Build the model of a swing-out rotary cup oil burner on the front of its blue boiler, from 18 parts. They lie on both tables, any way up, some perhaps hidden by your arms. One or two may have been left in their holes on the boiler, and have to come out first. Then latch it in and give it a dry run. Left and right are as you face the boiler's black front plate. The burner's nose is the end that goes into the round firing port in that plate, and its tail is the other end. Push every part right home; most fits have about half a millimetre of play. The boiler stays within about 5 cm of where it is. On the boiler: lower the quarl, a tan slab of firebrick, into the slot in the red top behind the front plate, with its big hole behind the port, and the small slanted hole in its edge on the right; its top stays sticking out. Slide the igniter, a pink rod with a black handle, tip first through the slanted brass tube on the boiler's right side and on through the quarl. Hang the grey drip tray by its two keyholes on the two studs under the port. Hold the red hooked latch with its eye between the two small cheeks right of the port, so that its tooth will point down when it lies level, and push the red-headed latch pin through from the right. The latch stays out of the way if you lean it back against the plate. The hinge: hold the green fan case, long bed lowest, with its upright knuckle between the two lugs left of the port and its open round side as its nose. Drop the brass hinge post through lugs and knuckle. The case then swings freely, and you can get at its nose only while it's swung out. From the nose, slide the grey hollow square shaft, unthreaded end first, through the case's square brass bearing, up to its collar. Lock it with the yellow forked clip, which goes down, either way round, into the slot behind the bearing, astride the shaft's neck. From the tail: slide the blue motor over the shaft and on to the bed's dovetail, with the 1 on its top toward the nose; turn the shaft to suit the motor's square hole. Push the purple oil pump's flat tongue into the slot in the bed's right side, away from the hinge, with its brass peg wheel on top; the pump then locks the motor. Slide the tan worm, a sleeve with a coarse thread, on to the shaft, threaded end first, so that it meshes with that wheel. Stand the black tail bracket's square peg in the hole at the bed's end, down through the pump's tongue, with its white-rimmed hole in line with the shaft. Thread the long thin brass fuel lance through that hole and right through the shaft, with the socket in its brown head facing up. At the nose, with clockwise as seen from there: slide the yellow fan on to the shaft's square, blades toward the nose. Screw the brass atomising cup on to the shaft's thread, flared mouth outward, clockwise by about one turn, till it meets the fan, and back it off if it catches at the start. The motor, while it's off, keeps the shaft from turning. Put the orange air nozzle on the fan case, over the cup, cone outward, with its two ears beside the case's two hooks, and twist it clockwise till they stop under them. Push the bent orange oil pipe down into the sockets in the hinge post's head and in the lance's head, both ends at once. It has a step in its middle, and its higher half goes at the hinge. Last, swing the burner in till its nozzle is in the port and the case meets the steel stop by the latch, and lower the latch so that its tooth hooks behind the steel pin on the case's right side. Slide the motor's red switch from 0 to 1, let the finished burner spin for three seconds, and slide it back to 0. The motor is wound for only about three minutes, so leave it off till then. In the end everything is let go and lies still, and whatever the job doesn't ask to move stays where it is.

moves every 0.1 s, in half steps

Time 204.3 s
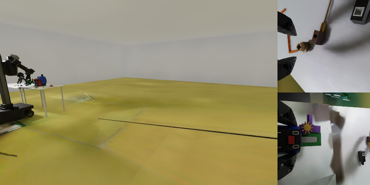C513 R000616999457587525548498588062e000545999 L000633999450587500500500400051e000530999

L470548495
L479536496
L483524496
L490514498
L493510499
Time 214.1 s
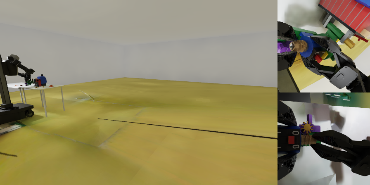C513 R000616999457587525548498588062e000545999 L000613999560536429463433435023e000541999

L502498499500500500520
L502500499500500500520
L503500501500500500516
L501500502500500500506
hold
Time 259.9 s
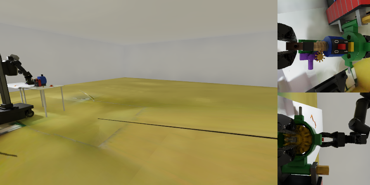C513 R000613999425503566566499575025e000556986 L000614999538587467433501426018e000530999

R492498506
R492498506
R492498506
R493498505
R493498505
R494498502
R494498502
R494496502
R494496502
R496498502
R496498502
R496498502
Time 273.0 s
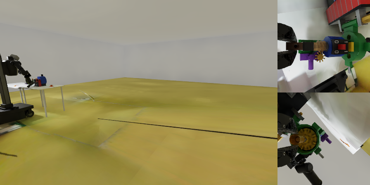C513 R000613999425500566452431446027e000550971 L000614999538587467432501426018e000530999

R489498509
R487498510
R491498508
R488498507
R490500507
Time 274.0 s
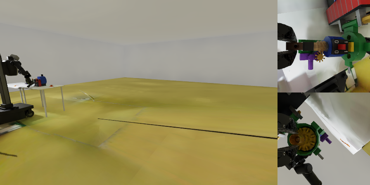C513 R000612999425500566452431446027e000551972 L000614999538587467433501426018e000530999

R494498502
R494498502
R494500502
R494500502
R494498502
R494498502
R494500502
R494500502
R494498502
R494498502
R494500502
R494500502
R496500500498502501505
R497500499497504499500
R497500499469502524500
R496500500444500552500
R496498502436500560500
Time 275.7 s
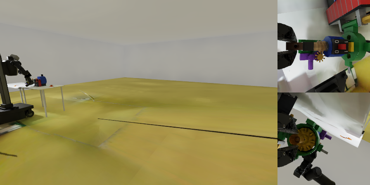C513 R000613999426500567472409470028e000549973 L000614999538587467433501426018e000530999

R497498503435500558500
R497498503435500558500
R497498503436500560500
R498500505436500560500
R498500505436500560500
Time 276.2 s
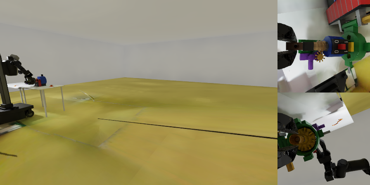C513 R000612999426501567527408530028e000550980 L000614999538587467433501426018e000530999

R496500506436502560500
R496502506435502558500
R495504504439500556500
R497502503465500534500
R494504502469500528500
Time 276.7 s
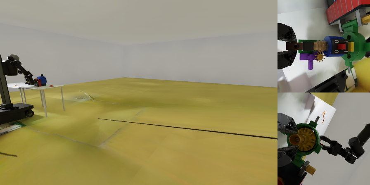C513 R000612999426501568560454566028e000554986 L000614999538587467433501426018e000530999

R494502502470500526500
R493502503466500532500e492506492
R494502502470500528500e494506492
R494502502461502536500
R494502502467500529500
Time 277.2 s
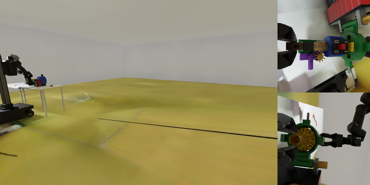C513 R000613999426501568567494574028e000554984 L000614999538587467433501426018e000530999

R494502500458500539500
R494500500443500555500
R492498501434502560500
R492496501434500560500
R492496501434500560500e521478483
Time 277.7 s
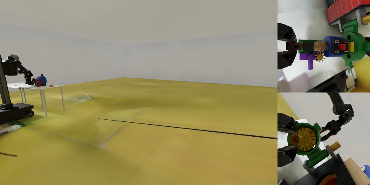C513 R000613999426501568556556561028e000549982 L000614999538587467433501426018e000530999

R494496502434500560500e517482484
R495494504434502560500
R495496504434502560500
R495496504436500560500
R495498504436500560500
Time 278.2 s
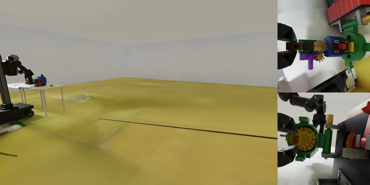C513 R000613999427501568503600502028e000545982 L000614999538587467433501426018e000530999

R496498506436500560500
R498498505436500560500e484516520
R498500505436500560500e477524518
R498500505436502560500
R498502505464500533500
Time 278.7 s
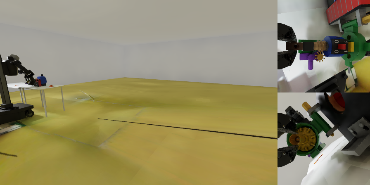C513 R000612999426501568456575451028e000548987 L000614999538587467432501426018e000530999

R497502503492500508500
R497500503
R497500503
R497500503
R497500503
R497500503
R497502503
R497502503
R496500502
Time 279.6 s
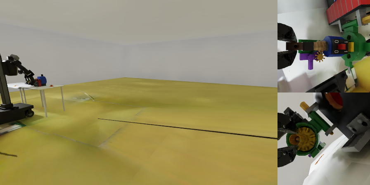C513 R000613999426501568453572448028e000549988 L000614999538587467433501426018e000530999

hold
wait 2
R498498501500500500514
R500498500500500500512
R499498498530498472509
R501500497557498445500
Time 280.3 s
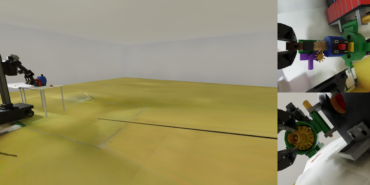C513 R000614999427502568466585460038e000548986 L000614999538587467433501426018e000530999

R501490497568498441500
R496490495566498442500
R495494493566498442500
R494494492566496442500e488510462
R496498491564496440500e483516464
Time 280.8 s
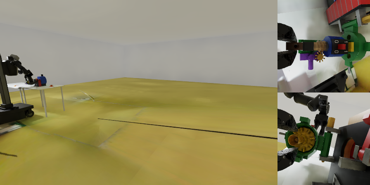C513 R000612999426501567521595522038e000547979 L000614999538587467433501426018e000530999

R500502496564500440500
R496502495564500440500
R495506493564500440500
R499510492566498440500
R499514492563498439500
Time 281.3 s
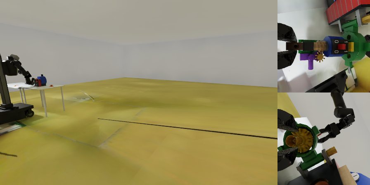C513 R000611999426499567562540568038e000553976 L000614999538587467433501426018e000530999

R500514496563500439500
R504510498563500439500e460530508
R506512500563502439500e463528511
R513508505559504445500
R510510504536502463500
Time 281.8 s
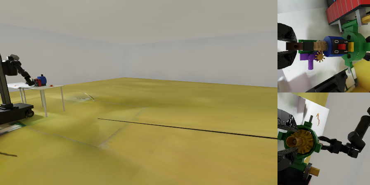C513 R000612999426500567563465570038e000558979 L000614999538587467433501426018e000530999

R512504508534502466500
R508504503531502470500
R509502505536502467500
R505500502531500472500
R507498506539502464500
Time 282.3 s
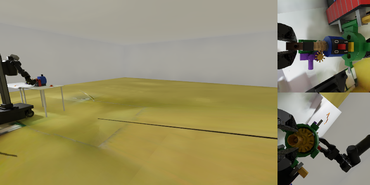C513 R000613999426501567547429553038e000559979 L000614999538587467433501426018e000530999

R506500504533502471500
R507496501543500462500
R505500502559500445500
R502494499568500439500e499492451
R498494496540500466495e493498468
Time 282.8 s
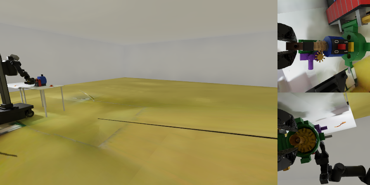C513 R000613999426501567511402514038e000557972 L000614999538587467433501426018e000530999

R500494496509500492495
R504500500499500498490
R504502500499500498490
R504502500500500500490
R504502500500500500490
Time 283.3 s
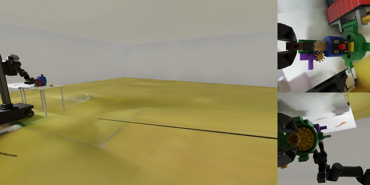C513 R000612999426500567509401510028e000557970 L000614999538587467433501426018e000530999

R503502501501500497490
R503502501501500497495
R503502501500502500495
R503502501472502525495
R503502501442502553505
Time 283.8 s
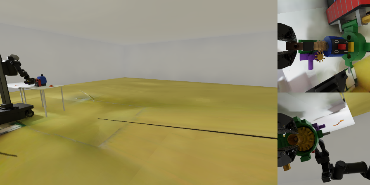C513 R000612999426500567522406525027e000558972 L000614999538587467432501426018e000530999

R504504505434500560500
R503506503437500557500
R503508503461500532500
R500508500458502535500
R501504502448502546500
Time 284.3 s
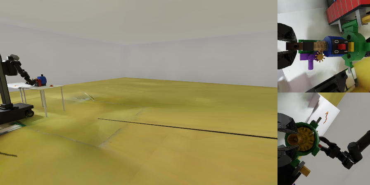C513 R000612999426500567553438558027e000560978 L000614999538587467432501426018e000530999

R501506497455500538500
R499506498454500541500
R499506498467500529500
R498506496457500538500
R499506498440498554500
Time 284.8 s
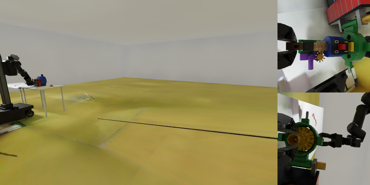C513 R000612999427500568568496573027e000558976 L000614999538587467432501426018e000530999

R497504497431500562500
R496504495430500560500
R496502495432498561500e522478475
R497500497434498560500e516482482
R498500496432500561500
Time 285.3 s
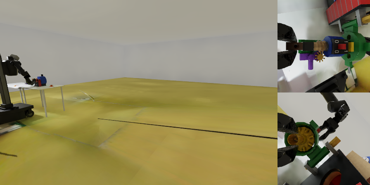C513 R000612999427500568550567554027e000553971 L000614999538587467432501426018e000530999

R498500496432500561500
R498500496434498558500
R499500498435498558500
R499500498434500560500
R499500498432500561500e491510519
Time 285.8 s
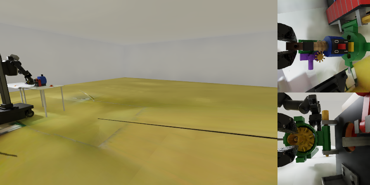C513 R000613999427501568493599491028e000551976 L000614999538587467432501426018e000530999

R498500496434498560500e483518522
R499500498434500560500
R500502500432500561500
R500502500463500535500
R500504500492500508500
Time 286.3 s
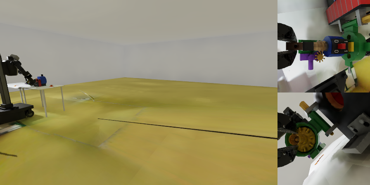C513 R000612999426501568453572448028e000555981 L000614999538587467432501426018e000530999

hold
hold
R500502500500500500514
R500502500500500500512
R499500498500500500509
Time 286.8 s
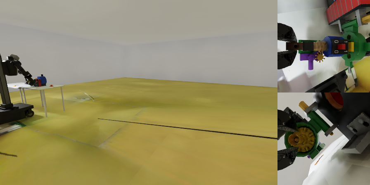C513 R000613999427501568453572449037e000555981 L000614999538587467432501426018e000530999

hold
hold
R500500496
R500500496
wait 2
R513500486
R526498474
R533504471
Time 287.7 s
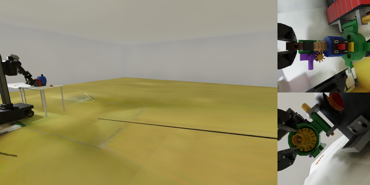C513 R000612999426500568453572449038e000552979 L000614999538587467432501426018e000530999

R533504471
R539500468494500485500
R546498465488500472500
R566486461483502459539
R583484460477502451539
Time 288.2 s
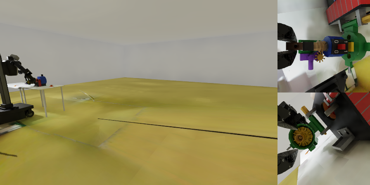C513 R000613999430521568467575443047e000540968 L000614999538587467432501426018e000530999

R599478467476500447530
R603480476477500447512
R607484487477500447500
R610490493477500447500
R615494506480500448500
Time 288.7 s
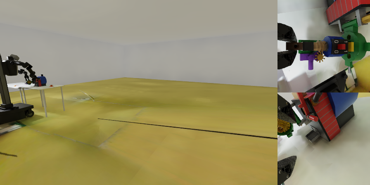C513 R000612999453566559503567426077e000508961 L000614999538587467432501426018e000530999

R617498514479500450500
R616504523479502450500
R616506529482502451500
R611510536483502455500
R614516539484502457500
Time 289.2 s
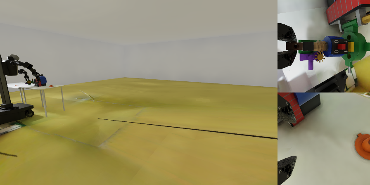C513 R000616999494591541530541414077e000510964 L000614999538587467432501426018e000530999

R614520543485502459500
R615522545485504459500e481590538
R611524551485504461500e478592551
R610526549486504462500
R600524547488502466500
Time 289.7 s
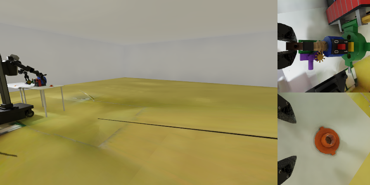C513 R000622999529592527539514409077e000529976 L000614999538587467432501426018e000530999

R589524545488502471500
R570522538490504476500
R555518533492504482500
R539512520495502487500
R528508514497500493500
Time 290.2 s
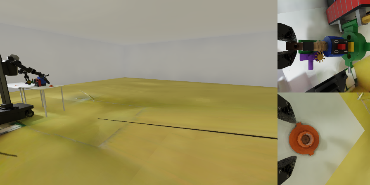C513 R000627999545587520539501408077e000536990 L000614999538587467432501426018e000530999

R514504507
R504500505
hold
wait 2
R513526505
R525548509
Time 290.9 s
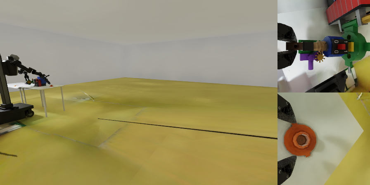C513 R000630999546587520540500408077e000537993 L000614999538587467432501426018e000530999

R526552506
R525546509
R518532507
R512522503
R510512502
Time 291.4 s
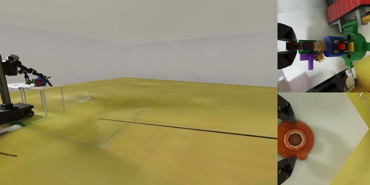C513 R000640999546587520539500408077e000540999 L000614999538587467432501426018e000530999

R505508502
R503504503500502500460
R501502502500502500460
R500500500500500500460
R501500497498500501460
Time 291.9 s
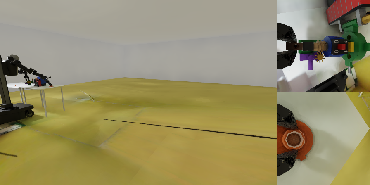C513 R000640999546587519539500408051e000540999 L000614999538587467432501426018e000530999

R501500497498500501460
R501500497500500500460
R499500498500500500460
R499494498
R498486496
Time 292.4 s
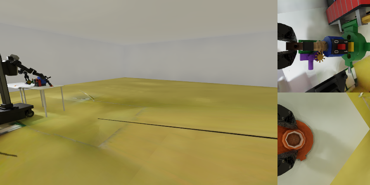C513 R000640999546587519539500408051e000540999 L000614999538587467432501426018e000530999

R494466492
R492450491
R490442491
R490442491
R494466496
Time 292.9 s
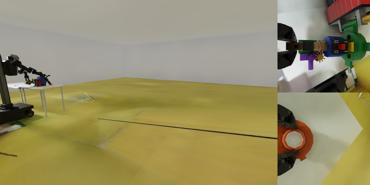C513 R000628999546587519539499408051e000536994 L000614999538587467432501426018e000530999

R500488500e498506490
Re494510496
hold
hold
hold
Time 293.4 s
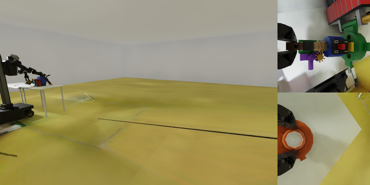C513 R000627999546587519539500408051e000537991 L000614999538587467432501426018e000530999

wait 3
R480492489505500502490
R461486480510498504490
R435480464515492511490
R417476459521490513490
R402472452525490513490
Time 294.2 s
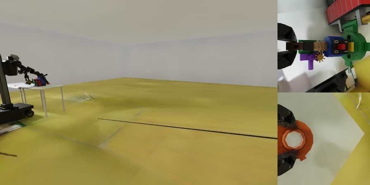C513 R000622999539586534542516411051e000531976 L000614999538587467432501426018e000530999

R385474449527486517490
R378476447527484519490
R379478449530486520490e509426433
R372482450531486522490e506432452
R372486450529486522490
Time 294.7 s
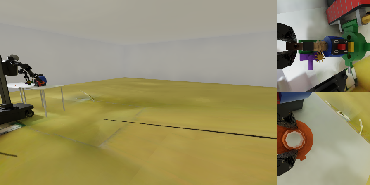C513 R000614999522577560546546424051e000515958 L000614999538587467432501426018e000530999

R370488455531484522490
R370490459533484521490
R366496461534484523490
R368496469537484526490
R370502479540484527490
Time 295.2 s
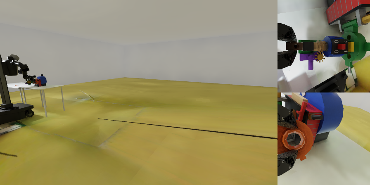C513 R000608999495550587542580457051e000518951 L000614999538587467432501426018e000530999

R377508487541486526490
R377514498541484526490
R379518506544484527490
R395516518543486525490
R407518526540486522490
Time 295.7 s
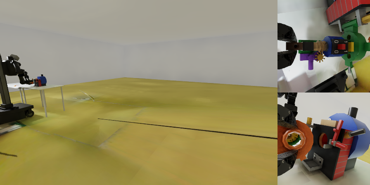C513 R000611999473508596524597498051e000542946 L000614999538587467432501426018e000530999

R432514535534488518490e423586533
R450512541528492514490e435572541
R472506538516498506490
R474502531
R485498515
